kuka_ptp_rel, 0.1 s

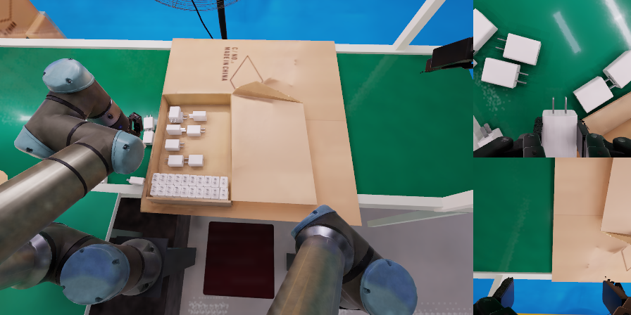R joints 45 -128 110 -96 -70 -40, 378 -362 427, 51 -1 -86, 0 100 -1, 87. L joints 75 -102 136 -124 -90 106, 357 345 90, 0 0 -100, 86 -50 0, 34. Camera 70 -8 750, 36 4 -93, 5 -100 -2

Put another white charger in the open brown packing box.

R: GRIP(87.6)
L: PTP_REL {A1 -1.74, A2 -1.14, A3 -1.64, A4 2.80, A5 0.01, A6 -5.86}
L: GRIP(0.0)
